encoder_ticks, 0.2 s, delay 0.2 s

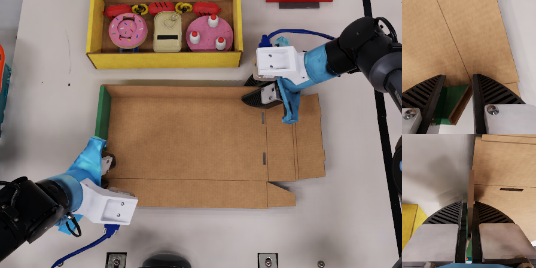R joints 1 122 -81 45 64 -115, 392 -121 167, -3 63 -77, -100 -4 1, 4. L joints -36 76 -33 10 32 71, 228 157 176, 33 -11 -94, -86 37 -35, 28. Camera 122 -29 834, 27 1 -96, 0 -100 -1
2056,3434,1122,2562,2778,741,4,1643,2915,1676,2158,2417,2852,28

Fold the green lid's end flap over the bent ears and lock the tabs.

2047,3435,1124,2565,2757,757,0,1645,2915,1676,2155,2408,2858,28
